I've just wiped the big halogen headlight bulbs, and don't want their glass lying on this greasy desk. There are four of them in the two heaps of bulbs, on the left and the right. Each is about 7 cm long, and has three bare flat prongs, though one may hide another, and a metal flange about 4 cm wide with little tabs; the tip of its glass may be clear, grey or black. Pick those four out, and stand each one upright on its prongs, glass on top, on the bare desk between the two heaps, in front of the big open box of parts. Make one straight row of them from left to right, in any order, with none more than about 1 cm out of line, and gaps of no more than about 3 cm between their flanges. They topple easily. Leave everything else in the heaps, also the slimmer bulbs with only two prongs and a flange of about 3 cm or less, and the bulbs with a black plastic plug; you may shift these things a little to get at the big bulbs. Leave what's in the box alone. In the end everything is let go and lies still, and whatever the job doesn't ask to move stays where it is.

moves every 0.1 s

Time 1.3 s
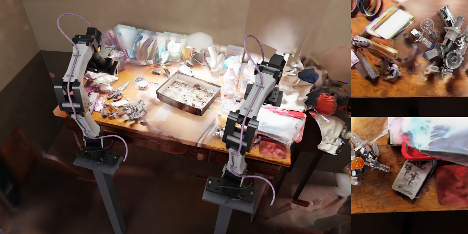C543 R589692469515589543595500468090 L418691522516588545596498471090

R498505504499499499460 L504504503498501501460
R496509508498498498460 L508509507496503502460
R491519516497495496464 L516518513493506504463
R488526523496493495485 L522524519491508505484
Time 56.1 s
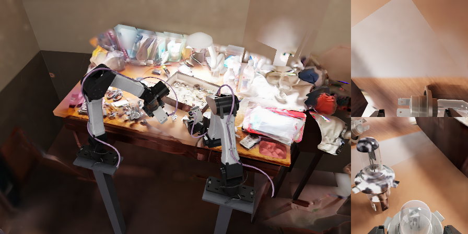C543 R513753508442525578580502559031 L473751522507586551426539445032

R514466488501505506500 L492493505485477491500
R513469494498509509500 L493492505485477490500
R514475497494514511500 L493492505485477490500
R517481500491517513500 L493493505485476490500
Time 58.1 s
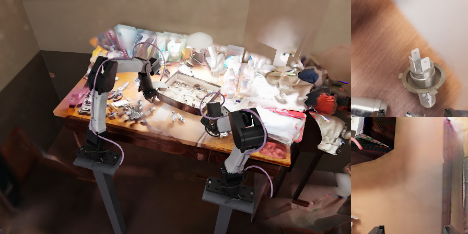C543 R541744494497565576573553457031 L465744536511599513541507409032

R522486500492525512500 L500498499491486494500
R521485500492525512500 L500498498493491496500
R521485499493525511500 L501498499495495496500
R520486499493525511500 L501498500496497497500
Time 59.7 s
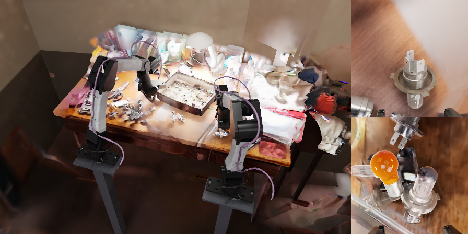C543 R559743483516595527490529405031 L466744535515599507551499414032

R504497505496515507500
R504498505496515507500
R503499503495516507500
R503499504496515506500
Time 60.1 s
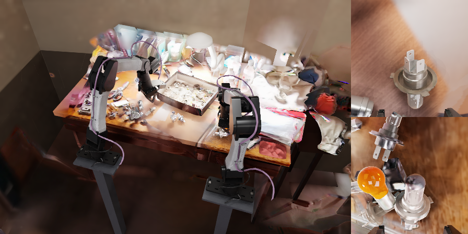C543 R561743482514597518474521406031 L466744535515599507551499414032

R502498505497512505500
R500497506499508503500
R500496508501505502500
R500496509502503501500
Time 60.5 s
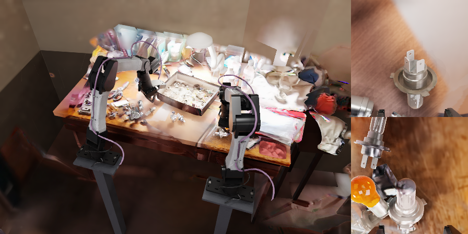C543 R561744481513598513466517407031 L466744535515599507551499414032

R500496510
R500496511
R500497510
R500498507
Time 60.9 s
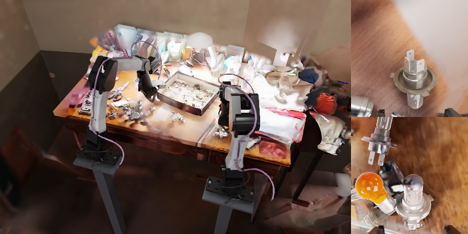C543 R561743483512598514465517408031 L466744535515599507551499414032

R500499504
R500499504
R501499503
R501500502
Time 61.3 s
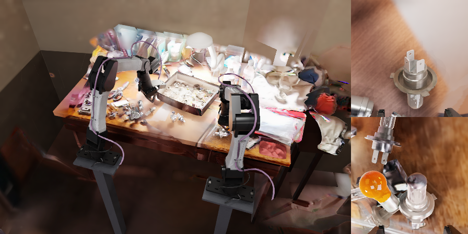C543 R561743483512598514464518408031 L466744535515599507551499414032

R500500501
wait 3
R498500501500497500500
R496500502500494499500
R492499505501488498500
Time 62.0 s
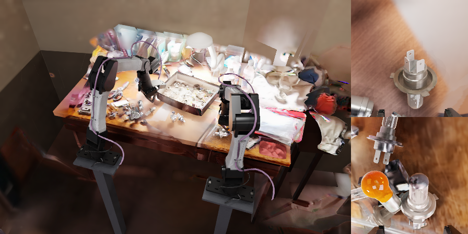C543 R561743484512598515465518408031 L466744535515599507551499414032

R488499507501483497500
R483499510501477496500
R480499511502473495500
R480498512502472494500
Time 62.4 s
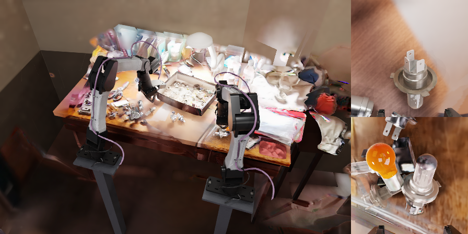C543 R557743486511598518485520403031 L466744535515599507551499414032

R480498513503471494500
R481498513503471494500
R481499514503471493500
R481499514503471493500
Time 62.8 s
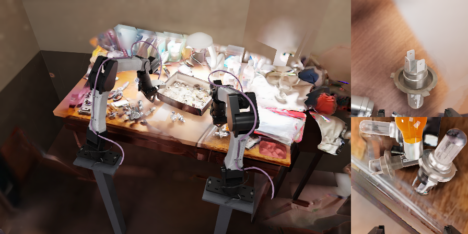C543 R551743489510597523512522403031 L465744535514599507551499414032

R480499515503471493500
R480498515504471493500
R480497516505470493500
R480497515505470494500
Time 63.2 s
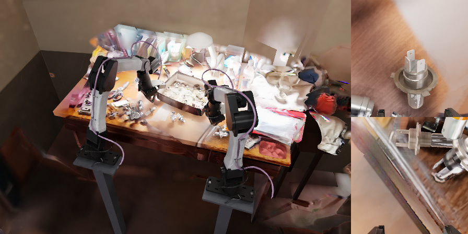C543 R545743492508596528538523411031 L465744535514599508551499414032

R479497515505470494500
R478498515504470494500
R476498516505470494500
R476497516505470494500
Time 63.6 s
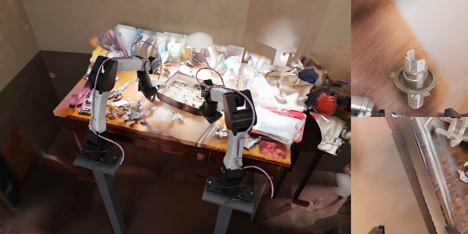C543 R540743495505595531562522425031 L465744535514599508551499414032

R477497515505470495500
R476497515505470495500
R476497515506470495500
R475498514506470495500
